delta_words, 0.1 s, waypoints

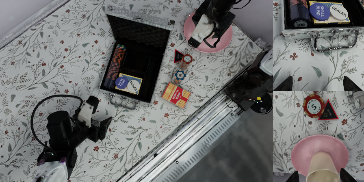R 230 619 361, 2 100 0, -78 1 63, 59. L -136 732 84, 48 66 58, 86 -21 -46, 76. Camera 767, -1 97 23, 100 1 0

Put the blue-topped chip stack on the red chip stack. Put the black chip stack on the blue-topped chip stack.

R left 15 up 2 near 32 tipaway 2 ccw 5 tipright 1 open 1 L left 42 up 55 near 3 tipaway 10 ccw 3 close 1
